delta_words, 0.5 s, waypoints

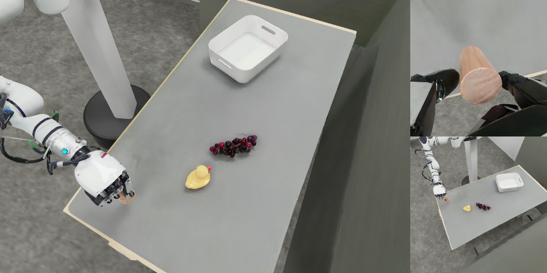R -228 677 238, 14 99 -10, 77 -17 -62, 45, tips 14 35 153, 16 107 157, -2 74 89, -21 74 81, -41 76 77. Camera 816, 0 86 50, 100 0 0

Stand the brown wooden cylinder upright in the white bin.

R right 62 up 34 away 21 tipnear 1 ccw 4 close 19
